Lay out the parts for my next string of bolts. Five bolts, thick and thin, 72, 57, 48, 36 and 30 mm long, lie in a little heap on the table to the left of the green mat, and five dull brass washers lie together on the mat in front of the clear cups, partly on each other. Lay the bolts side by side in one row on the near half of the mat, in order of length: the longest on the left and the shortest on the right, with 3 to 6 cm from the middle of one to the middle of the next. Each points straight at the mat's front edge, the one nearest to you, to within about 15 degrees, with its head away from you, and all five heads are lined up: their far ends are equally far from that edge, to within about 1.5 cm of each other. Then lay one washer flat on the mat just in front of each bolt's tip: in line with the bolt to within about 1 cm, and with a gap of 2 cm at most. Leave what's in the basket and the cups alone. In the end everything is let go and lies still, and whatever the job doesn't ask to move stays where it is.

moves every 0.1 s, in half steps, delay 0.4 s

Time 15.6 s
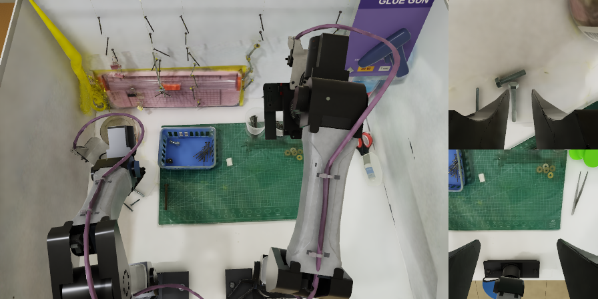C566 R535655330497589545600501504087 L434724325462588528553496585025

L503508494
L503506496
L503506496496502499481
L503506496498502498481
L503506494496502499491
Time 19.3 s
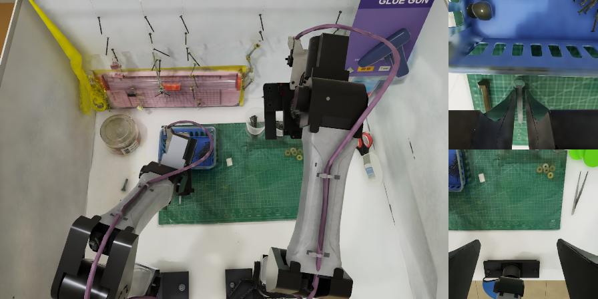C566 R535655330497589545600501504087 L470727322497592538600502503011

L508500497
L513482508505500493500
L516466518509500493500
L516446518509500493500
L516426518509500493500
L501428522509506493500
L487438524507514493500
L454456506495532495500
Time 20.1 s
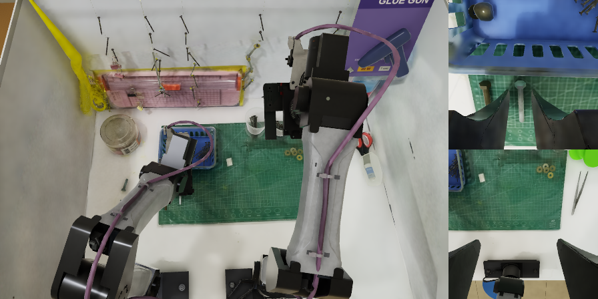C566 R535655330497589545600501504087 L470727322496593537600503503025

L427466497487546496500
L409466499486562498500
L402464506486576498500
L398470509486584502540
L396478509486586504540
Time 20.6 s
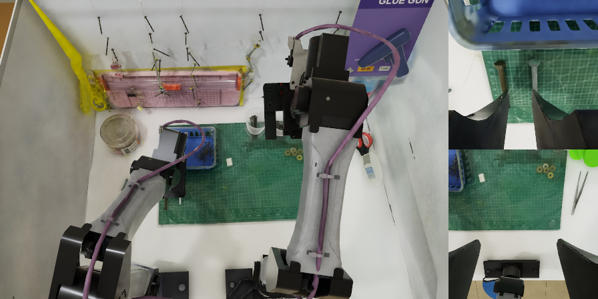C566 R535655330497589545600501504087 L464723317499596527600502496025

L409480511493578507522
L421482516497568508500
L448490519503548506500
L464500521507530505500
L478504517507516505500
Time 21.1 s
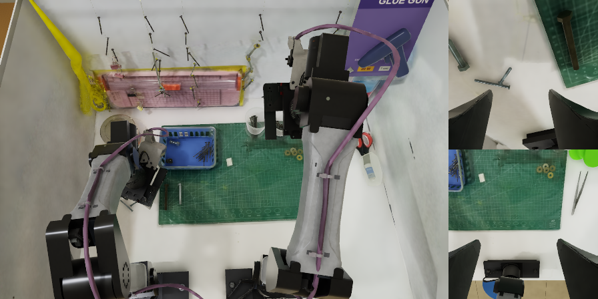C566 R535655330497589545600501504087 L443721311506600505591497459064

L485508510507508505500
L490504501504502503500
L492500499
L491496505
L491494505
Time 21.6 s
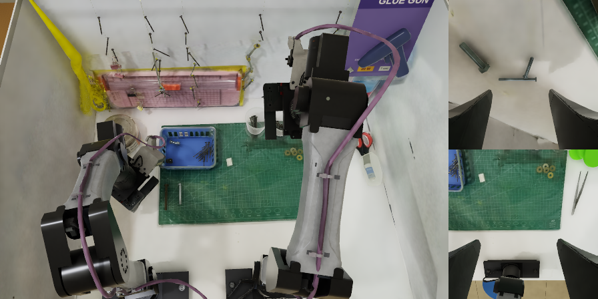C566 R535655330497589545600501504087 L436723311506600501577496437064

L491494505
L491494505
L493494505
L495494505
L497494504
L499494504
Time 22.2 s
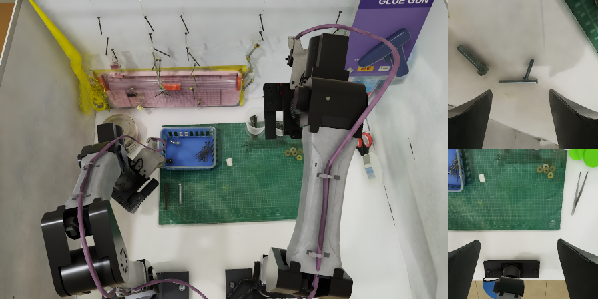C566 R535655330497589545600501504087 L435724311505600501577496436064

L499494504
L499494504
L500494504
L500496504
L500496504
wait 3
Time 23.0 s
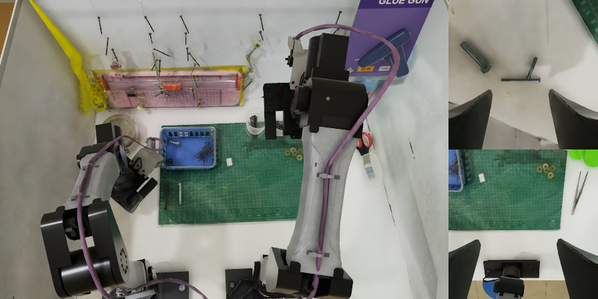C566 R535655330497589545600501504087 L435724311504600502577498436064

L502498500
L503498496
L505506493
L507514489
L508528485
L508538483
L506536485
L506534483492500499500
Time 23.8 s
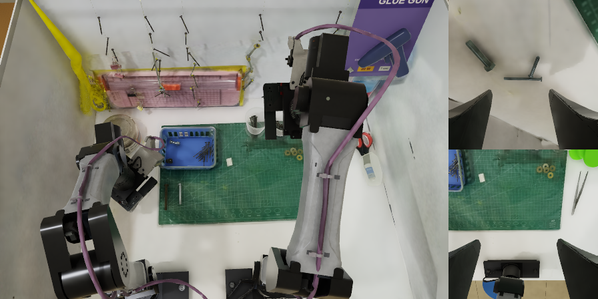C566 R535655330497589545600501504087 L434723312504600504577500436064

L506530483490500499500
L508526481490500497500
L508522481490500497500
L508520481490500497500
L508520483490500497500
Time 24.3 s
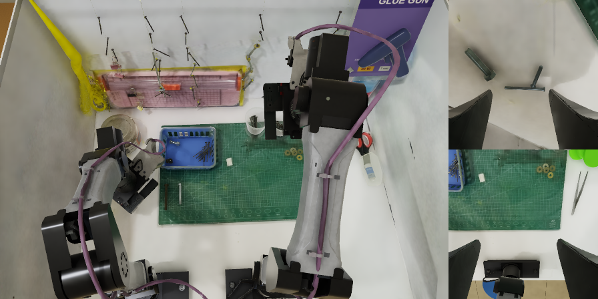C566 R535655330497589545600501504087 L434726312503600507577502436064

L508520483490500497500
L506516485492500499500
L505508491
L503506496
L503506496
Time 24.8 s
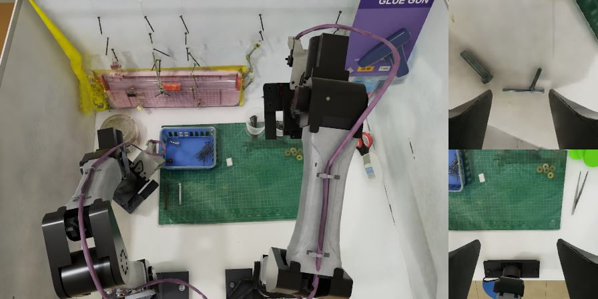C566 R535655330497589545600501504087 L434728311503600505577501436064

L503506496
L503506494498500498472
L503506496498500498472
L501506496498500498483
L502506498500500498491
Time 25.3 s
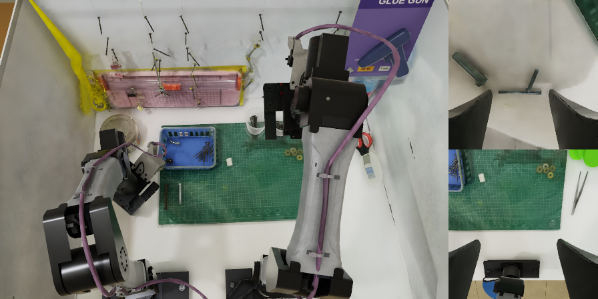C566 R535655330497589545600501504087 L435729310503600503577500436064

L502506498500500498491
L504506498500500498491
L501492508504500500490
L498478518508500501490
L498456520508500499490
L498434520508500499490
L503434526512490501490
L510444533514480502490
L527458527510456501490
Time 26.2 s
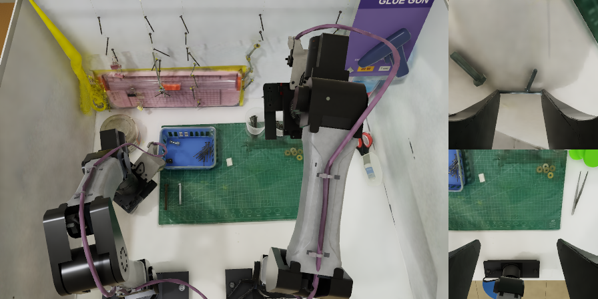C566 R535655330497589545600501504087 L435729310503600502578499437047

L539466523506436499490
L554470532508408501490
L563474539508388503490
L575478539506366503490
L580482541504350503490
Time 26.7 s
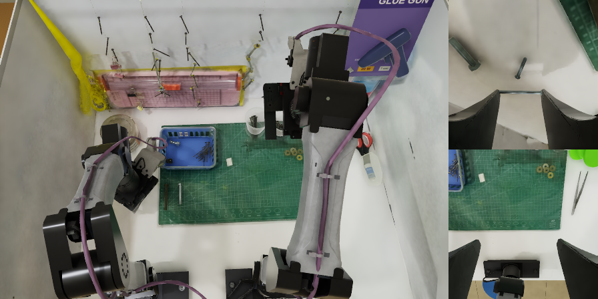C566 R535655330497589545600501504087 L438723309503600500584497446047

L586482542507338505490
L588480544507332507490
L588480544507332507490
L584480544509334507490
L578482543509346507490
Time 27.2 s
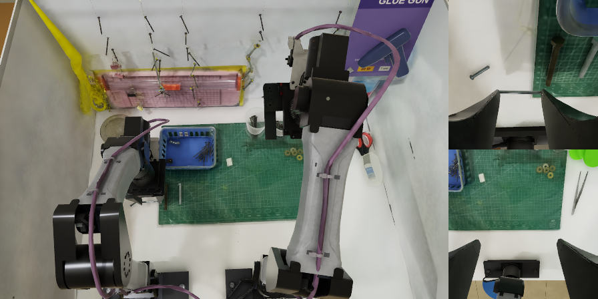C566 R535655330497589545600501504087 L453722312501600500599499513047

L570482544509358505490
L556488542509382505490
L545494539509400505490
L526504535509430505490
L514512533508452503490
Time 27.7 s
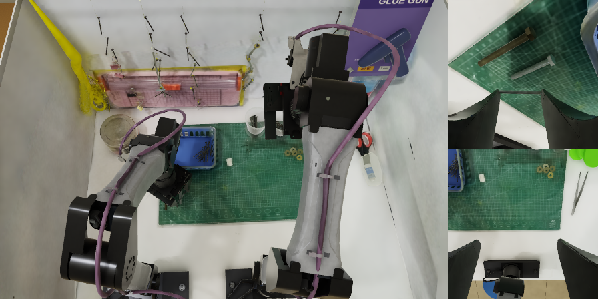C566 R535655330497589545600501504087 L472722314497600497549504587047

L503518526508472503490
L498524514504486503490
L494524503500492504490
L492518501
L494508503
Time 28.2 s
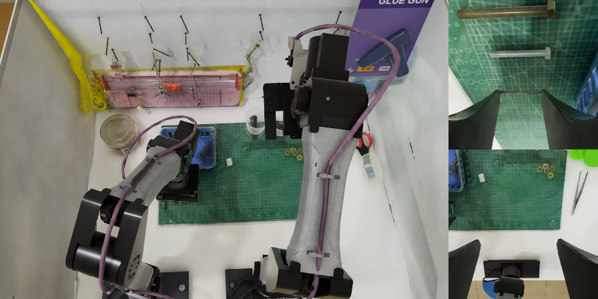C566 R535655330497589545600501504087 L479725318496600497501503600047

L494504503
L494504503
L494504503
L494504503
L494504501
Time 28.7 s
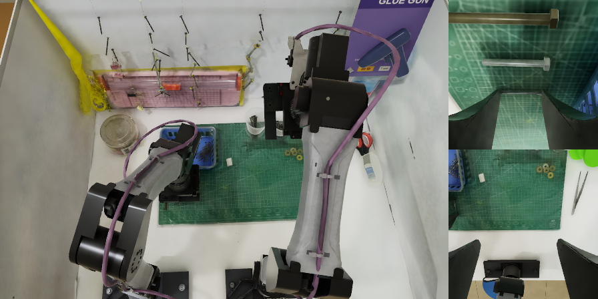C566 R535655330497589545600501504087 L480728319496600497497502600047

L494504501
L494502501
L494502501500500504517
L494502501500500504517
L494500501500500504513
L492500501
L496486513506500503500
L499470524510500501500
L499450524510500501500
L499430526512500501500
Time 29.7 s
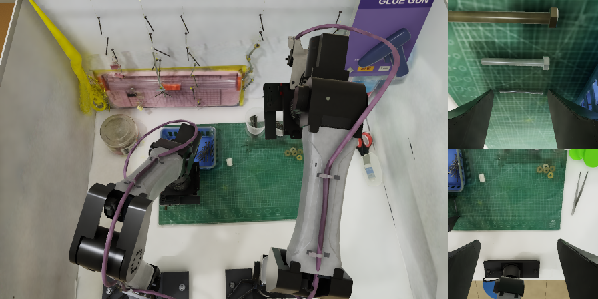C566 R535655330497589545600501504087 L480728319497600498496502600062

L485432522512512501500
L470440520512522499500
L436454508508544497482
L407462501506564497482
L383464496508586497489
L371470486506604497500
L367476480506612499500
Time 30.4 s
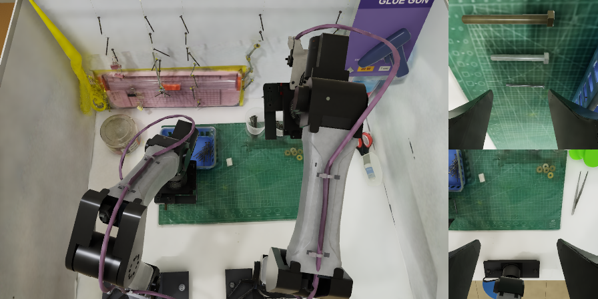C566 R535655330497589545600501504087 L476724318494600496501504600059

L371480480506616499500
L391480483506606499500
L410480491506594497500
L443490499508570497500
L465500508510548497500
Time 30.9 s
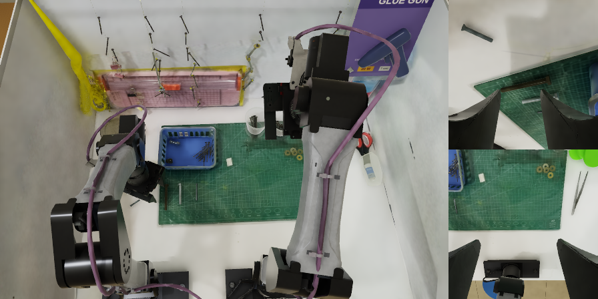C566 R535655330497589545600501504087 L452721316496600498543504590045

L485506508510528497500
L496512499505516495500
L501506494501510496500
L502498500503506496500
L500494504503504496500
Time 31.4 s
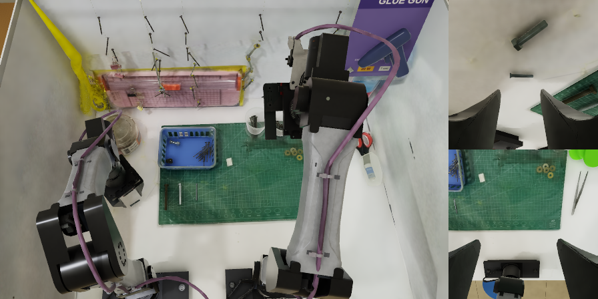C566 R535655330497589545600501504087 L438722313495600501577503564045

L500494504503504496500
L501492506505504495500
L501492506505504495500
L501492506503502496500
L501492506
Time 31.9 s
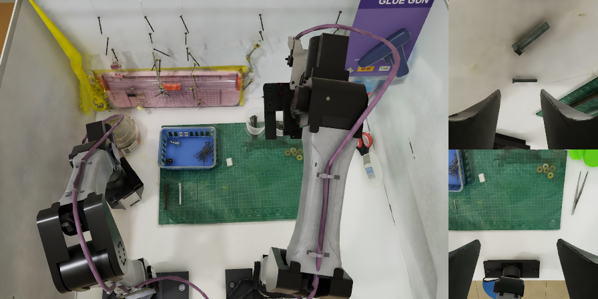C566 R535655330497589545600501504087 L437724312495600501580503560045

L499492506
L499494506
L499494506
L499494506
L497494506
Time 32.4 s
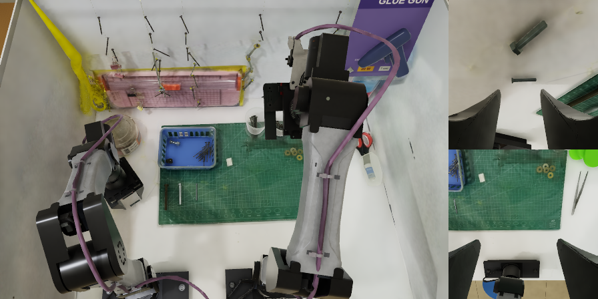C566 R535655330497589545600501504087 L438724312498600501581501559045

L497494506
L497494506
L497494506
L499496504
L498496502
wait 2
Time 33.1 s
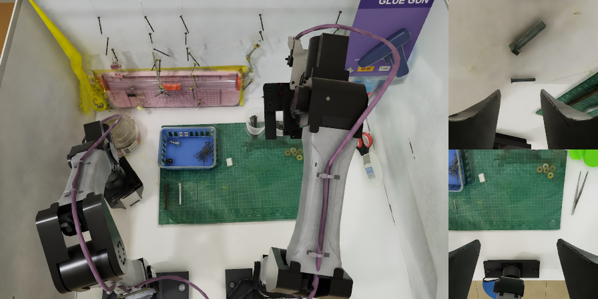C566 R535655330497589545600501504087 L438724312498600502581500559045

L502504500
L503510496
L505524491
L507536489
L510540481
L511542472492500497500
L511534474490500497500
L511530472488500498500
L511528472488500498500
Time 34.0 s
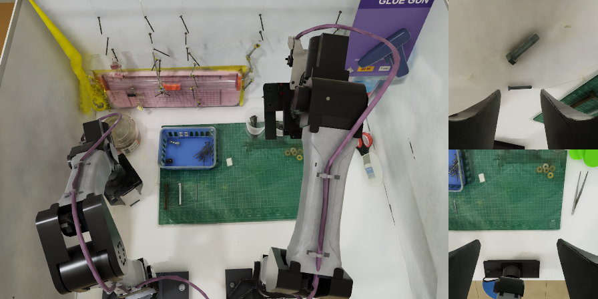C566 R535655330497589545600501504087 L437725315497600507581499559045

L511528472488500498500
L511528472488500498500
L511528472488500498500
L509522479490500497500
L504512487
L503506496
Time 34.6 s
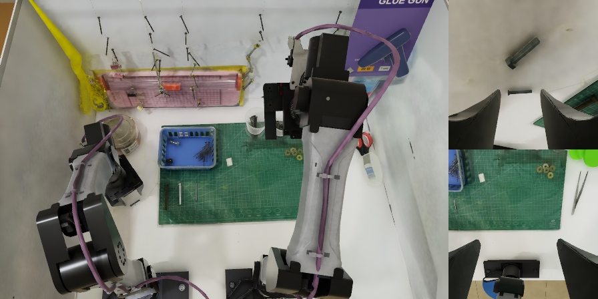C566 R535655330497589545600501504087 L437726315496600507581499559045

L501504496
L501504496498500500474
L501504496498500500474
L501504496498500500486
L501504496498500500491
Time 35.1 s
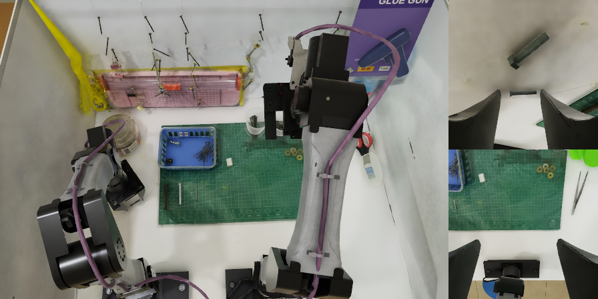C566 R535655330497589545600501504087 L438729312498600503580500559045

L501504496498500500491
L501504496498500500491
L499490506504500501490
L494478517508500503490
L494456517508500503490
L494434517508500503490
L505432524510510503490
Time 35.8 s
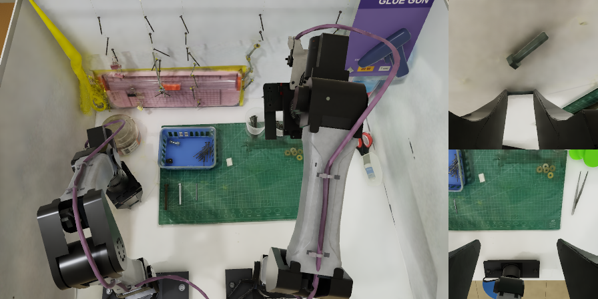C566 R535655330497589545600501504087 L438729312498600504580499560029

L512440535515520504490
L538456532510542503490
L558464527506560501490
L581466536510586501490
L594468545512600501490
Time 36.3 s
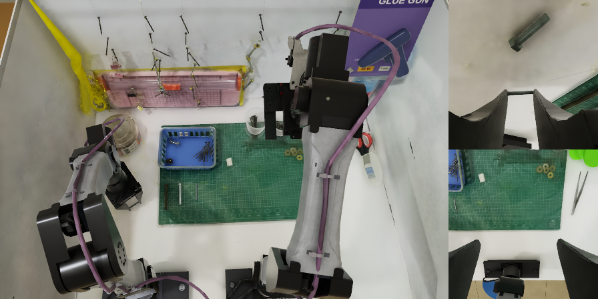C566 R535655330497589545600501504087 L439725311499600500581501558029

L613472547512618499490
L623476547510628497490
L630480544506636497490
L634478544505640495490
L634478542505638493490
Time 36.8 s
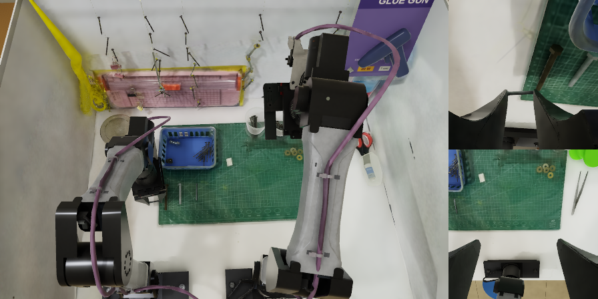C566 R535655330497589545600501504087 L456722313499600501599501513029

L632478540505636491490
L621478535505626491490
L611480533503616492490
L592486529503596490490
L578492527503580490490
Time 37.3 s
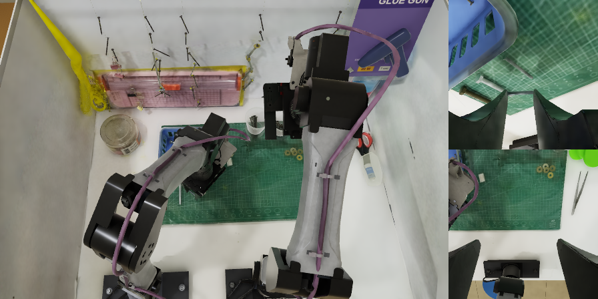C566 R535655330497589545600501504087 L483722317500600500572500431029

L555502521501556490490
L543508521501536490490
L532514518503522490490
L528514517503514490490
L521510509501510492490
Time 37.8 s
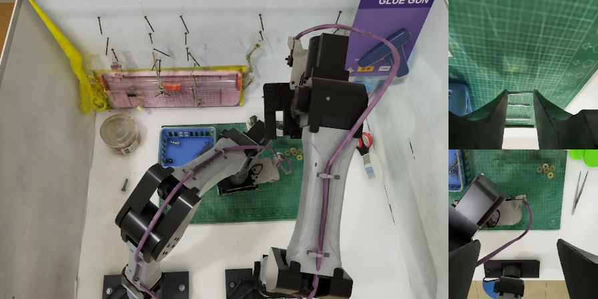C566 R535655330497589545600501504087 L499724320500600498516498401029

L514510502499506494490
L512506499497506494490
L510502499497504494490
L510502499497504494490
L510502499497504494490
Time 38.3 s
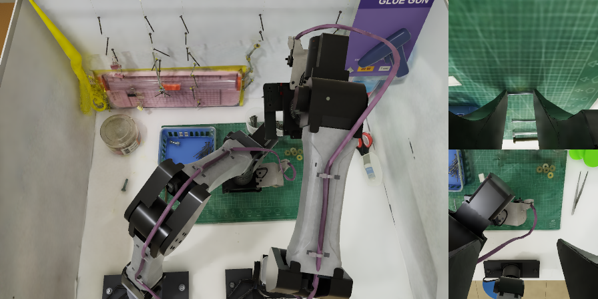C566 R535655330497589545600501504087 L502728322502600500506500400029

L510502499497504494490
L510502497497504494490
L510502499497504494490
L510502499497504494490
L510502497497504494518
L510502497497504494518
L512500497497504494513
L511500489493504493500
L518488496497504490500
L527474505501504488500
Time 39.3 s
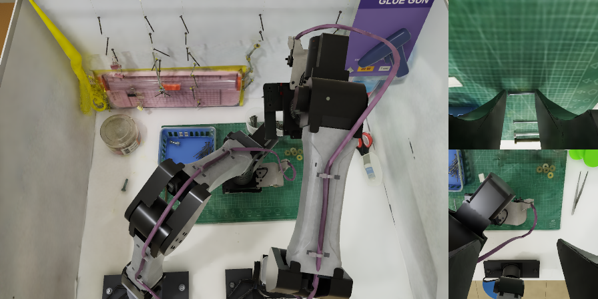C566 R535655330497589545600501504087 L502728323501600501505501400038

L527454503501504488500
L526432501501504488500
L512432499501504488500
L498438500504504485500
L459446495504508485500
L423458483501510490500
L384468490499514492500
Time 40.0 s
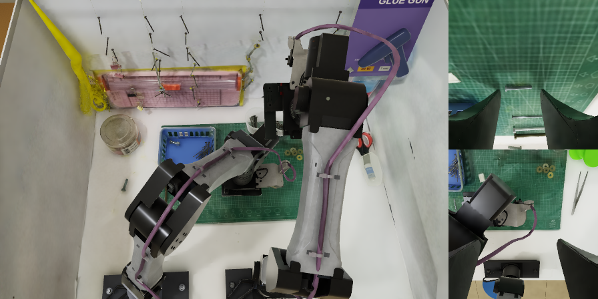C566 R535655330497589545600501504087 L501727321499600499504499400045

L369472500501518492500
L356474508503524490500
L348474513505528489500
L347476519505532489500
L350478523505534489500
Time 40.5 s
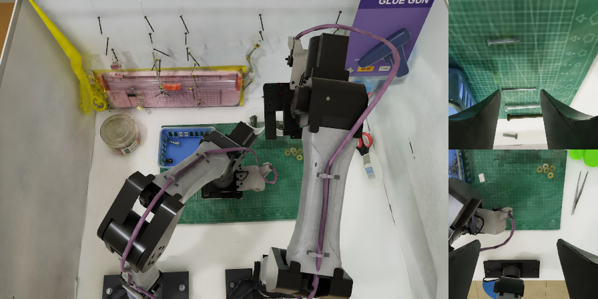C566 R535655330497589545600501504087 L486722318500600497503497400045

L364482525507536491509
L376482527507536491509
L405482528507534491505
L423482532507530493500
L456490534509524493500
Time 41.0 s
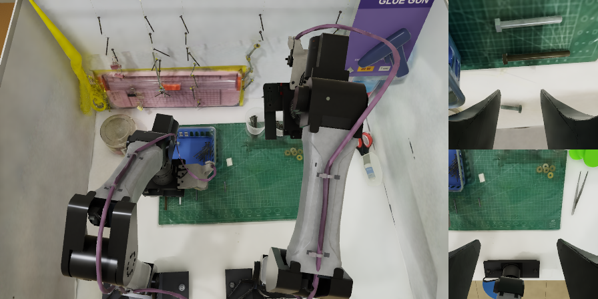C566 R535655330497589545600501504087 L451721320502600496498496400047

L477498529509518495500
L495502523509514495500
L502508514507508495500
L502506504503504494500
L504502500501504494500
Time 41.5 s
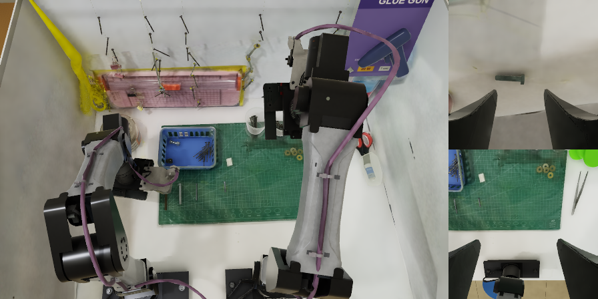C566 R535655330497589545600501504087 L433722321503600494486495401053

L503496506503502494500
L503496506503502494500
L503494506505502493500
L503494506505502493500
L503494506503502496500
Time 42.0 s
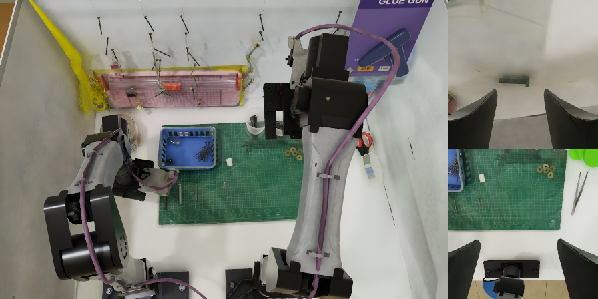C566 R535655330497589545600501504087 L432724322503600496482496402053

L503494506
L503494506
L501494506
L499494504
L499494504
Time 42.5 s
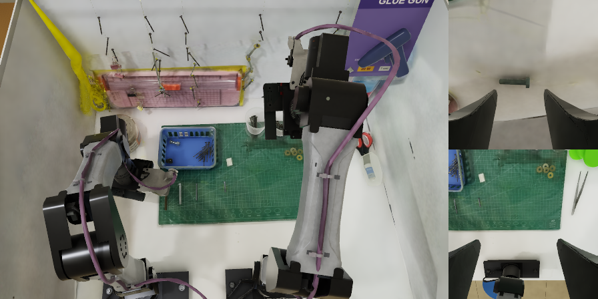C566 R535655330497589545600501504087 L432724322505600496481497402053

L499494504
L499494504
L499494504
L499494504
L499494504
L499494504
L499496504
L499498504
L499498504
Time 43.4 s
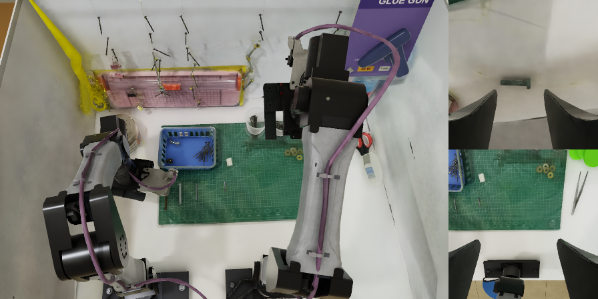C566 R535655330497589545600501504087 L433724322506600496481497402053

L498498502
L498498502
L499498504
L498498502
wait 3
L498504500
L496506500500498500500
L496516499
L496524497500496500500
L499534492
L502542482492498499500
L505546471488498498500
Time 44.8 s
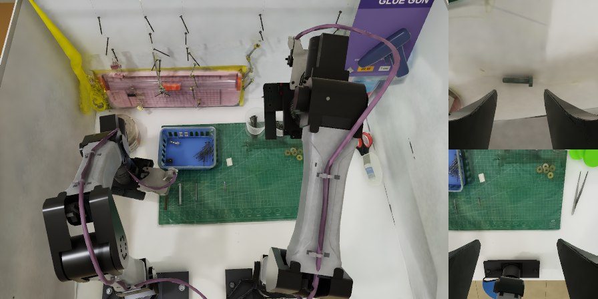C566 R535655330498589545600501504087 L432723323505600498481499402053

L506548465485498496500
L506542465485498496500
L506538467485498496500
L506534469485498496500
L506534469485498496500
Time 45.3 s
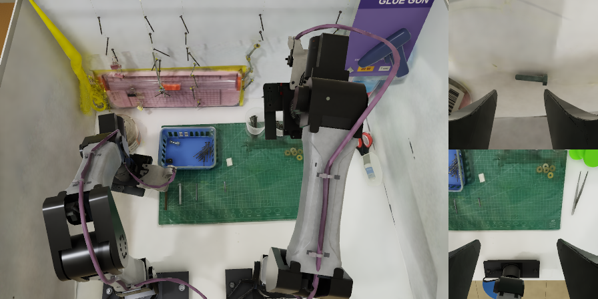C566 R535655330498589545600501504087 L431725327504600504482505402053

L506534471486498498500
L506532471486498498500
L505526475490498497500
L502514486494498499500
L501506494
L501506494
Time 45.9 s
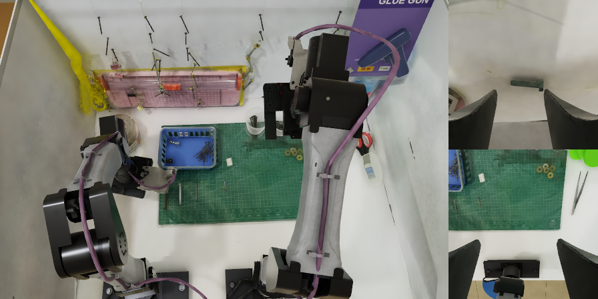C566 R535655330498589545600501504087 L432727325505600501482502402053

L501506494498500498472
L501506494498500498472
L501506494498500498484
L503506494498500498490
L503506494498500498490
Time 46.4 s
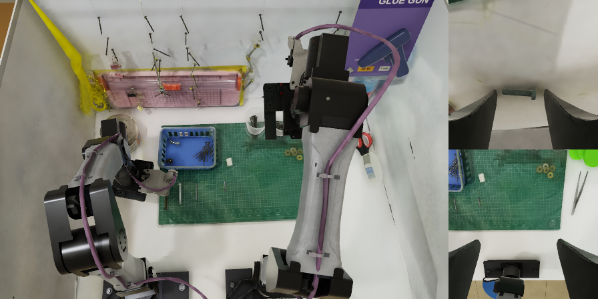C566 R535655330498589545600501504087 L432729323505600499483499401047

L503506494498500498490
L500492504502500500490
L498476516508500501490
L498454516508500501490
L498434516508500501490
L502432514508494501490
L506440515512486502490
L519456506510470503490
